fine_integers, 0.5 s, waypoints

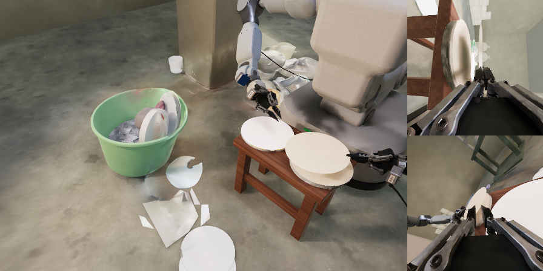R 274 -88 92, 42 90 -8, 49 -30 -82, 14. L 244 175 70, 49 -87 -7, 4 -6 100, 2. Camera 1022 328 698, -51 -56 -65, -74 67 0
27355,-8770,9163,-17062,-1449,-7812,1375,24434,17539,7022,16031,4268,3902,195

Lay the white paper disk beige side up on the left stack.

29345,-7225,8358,-16247,-12328,-12606,732,23479,19530,4561,17730,4689,3642,1695
